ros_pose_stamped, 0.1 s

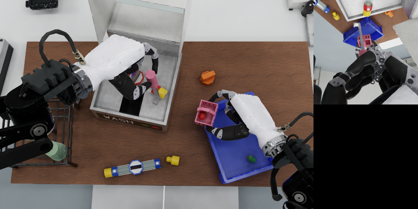R 355 -92 172, 11 93 -36, 99 -7 11, 54, tips -57 104 188, -61 178 204, -63 120 151, -83 124 141, -103 129 132. L 392 36 317, -20 -71 -68, 92 -38 13, 17, tips 36 117 188, 39 172 198, 43 127 147, 64 131 139, 85 135 132. Camera 159 4 976, 26 3 -96, 2 -100 -3
right_pose: {position: {x: 0.3545, y: -0.0924, z: 0.1717}, orientation: {x: -0.582, y: -0.585, z: -0.444, w: 0.349}}
right_gripper: {position: 0.0540}
right_thumb: {thumb_x: -0.0566, thumb_y: 0.1038, thumb_z: 0.1882}
right_index: {index_x: -0.0614, index_y: 0.1784, index_z: 0.2035}
right_middle: {middle_x: -0.0631, middle_y: 0.1197, middle_z: 0.1506}
right_ring: {ring_x: -0.0833, ring_y: 0.1244, ring_z: 0.1408}
right_little: {little_x: -0.1033, little_y: 0.1294, little_z: 0.1318}
left_pose: {position: {x: 0.3919, y: 0.0358, z: 0.3165}, orientation: {x: 0.776, y: 0.488, z: -0.298, w: 0.268}}
left_gripper: {position: 0.0169}
left_thumb: {thumb_x: 0.0361, thumb_y: 0.1168, thumb_z: 0.1876}
left_index: {index_x: 0.0387, index_y: 0.1720, index_z: 0.1979}
left_middle: {middle_x: 0.0430, middle_y: 0.1267, middle_z: 0.1466}
left_ring: {ring_x: 0.0644, ring_y: 0.1315, ring_z: 0.1395}
left_little: {little_x: 0.0854, little_y: 0.1351, little_z: 0.1323}

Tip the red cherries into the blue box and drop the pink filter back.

right_pose: {position: {x: 0.3562, y: -0.1060, z: 0.1706}, orientation: {x: -0.572, y: -0.617, z: -0.413, w: 0.347}}
right_gripper: {position: 0.0095}
right_thumb: {thumb_x: -0.0566, thumb_y: 0.1037, thumb_z: 0.1883}
right_index: {index_x: -0.0613, index_y: 0.1785, index_z: 0.2035}
left_pose: {position: {x: 0.3911, y: 0.0744, z: 0.3125}, orientation: {x: 0.772, y: 0.497, z: -0.289, w: 0.271}}
left_gripper: {position: 0.0000}
left_thumb: {thumb_x: 0.0360, thumb_y: 0.1160, thumb_z: 0.1877}
left_index: {index_x: 0.0387, index_y: 0.1725, index_z: 0.1979}
